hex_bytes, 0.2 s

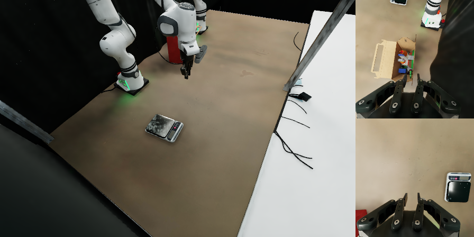R 24 569 755, 0 100 0, -43 0 -90, 35. L -52 405 1406, -12 95 -28, -96 -4 28, 35. Camera 771, -5 80 60, 100 6 0

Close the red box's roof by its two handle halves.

8008008008008008009D27C280B7F58078578F59B0
